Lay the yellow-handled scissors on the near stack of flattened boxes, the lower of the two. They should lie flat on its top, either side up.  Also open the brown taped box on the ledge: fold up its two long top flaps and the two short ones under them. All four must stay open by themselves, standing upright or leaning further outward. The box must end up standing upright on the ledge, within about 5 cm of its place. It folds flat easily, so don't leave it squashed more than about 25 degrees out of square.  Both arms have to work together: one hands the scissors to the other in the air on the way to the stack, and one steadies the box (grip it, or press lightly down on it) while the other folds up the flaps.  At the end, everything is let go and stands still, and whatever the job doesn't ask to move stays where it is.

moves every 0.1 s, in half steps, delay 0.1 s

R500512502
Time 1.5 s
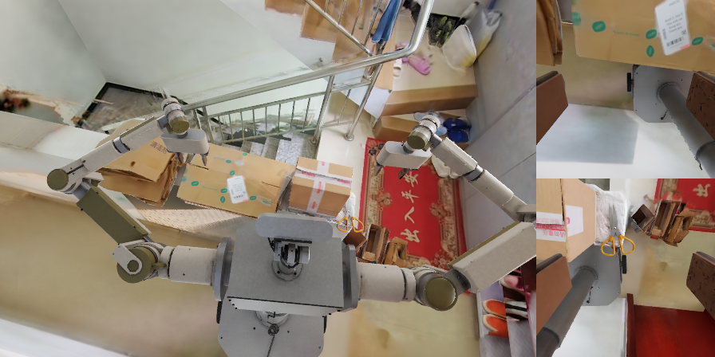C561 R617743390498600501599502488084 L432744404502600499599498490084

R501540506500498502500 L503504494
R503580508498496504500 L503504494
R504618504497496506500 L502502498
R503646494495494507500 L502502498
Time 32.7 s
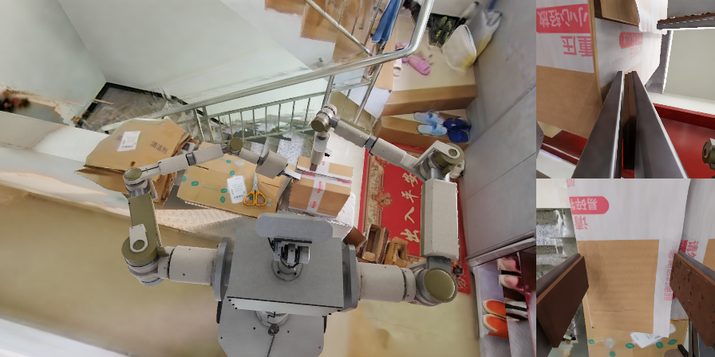C561 R554772420497600491477491403059 L538774404590538478537407492000

R498502500500500500525
R498504500500500500506
R500506500
R500506500
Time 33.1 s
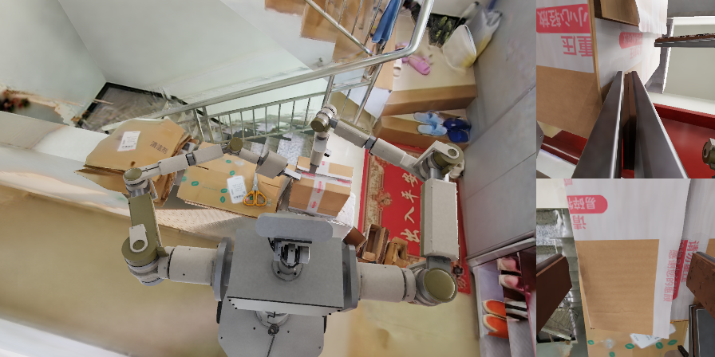C561 R554772420497600491477491403084 L538774404590538478537407492000

R498504500
R498504500
R498506500
R498506500
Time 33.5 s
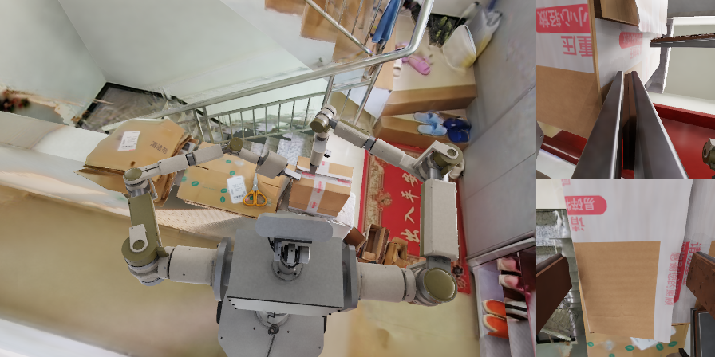C561 R554773420497600491477491403084 L538774404590538478537407492000

R498504500
R498504500500502500500
R498506500
R500506500
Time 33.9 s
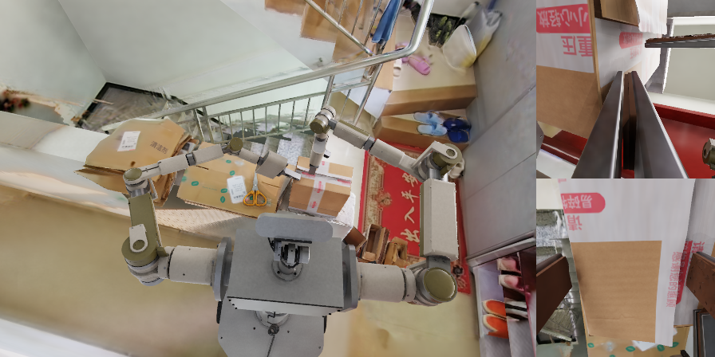C561 R553774420497600491476491403084 L538774404590538478537407492000

R500506500
R498506500
R498504500
R500504500
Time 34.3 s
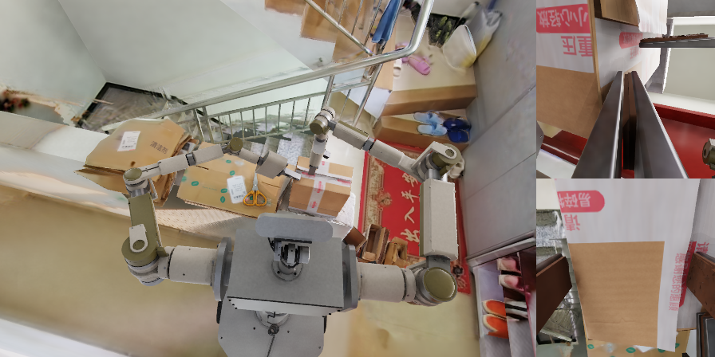C561 R553775420497600491476491403084 L538774404590538478537407492000

R500506500
R500506500
R500506500
R500506500
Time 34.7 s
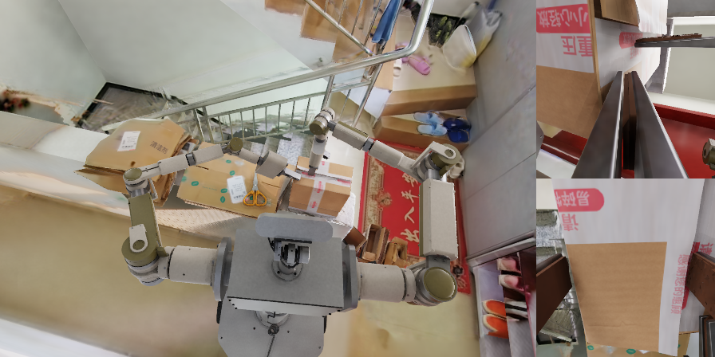C561 R553776420497600491476491403084 L538774404590538478537407492000

R498504500
R498504500
R500506500
R500500500
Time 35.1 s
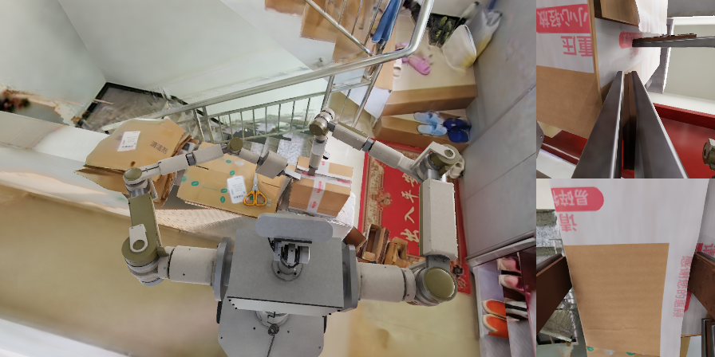C561 R553777420497600491476491403084 L538774404590538478537407492000

R500500500
hold
hold
R500500500500500500479
R500500500500500500479
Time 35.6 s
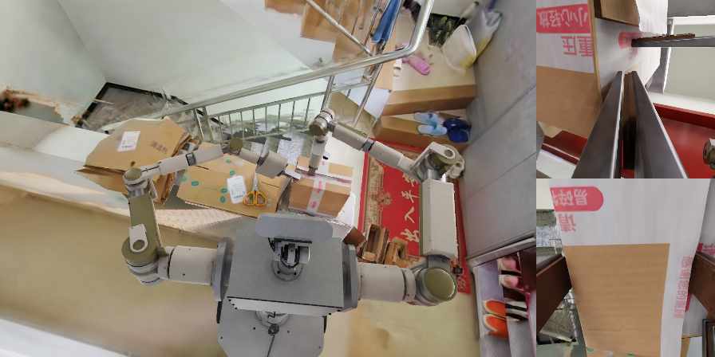C561 R553777420497600491476491403078 L538774404590538478537407492000

R500500500500500500492
R500502500500500500494
R500500500500500500495
R500500500500500500495
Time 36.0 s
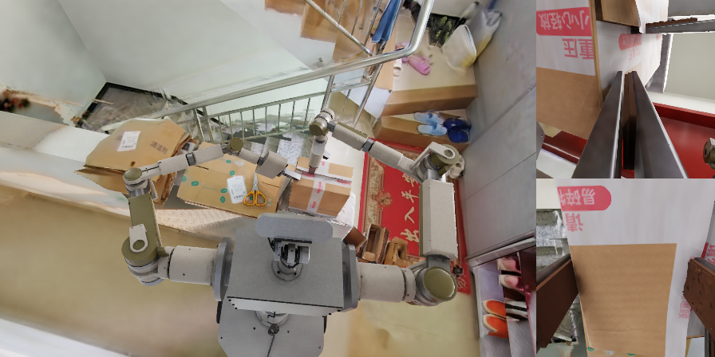C561 R553777420497600491476491403069 L538774403590538478537407492000

R500500500500500500505
hold
R500496500486500503500
R500492500472500507500
R496490500471502507500
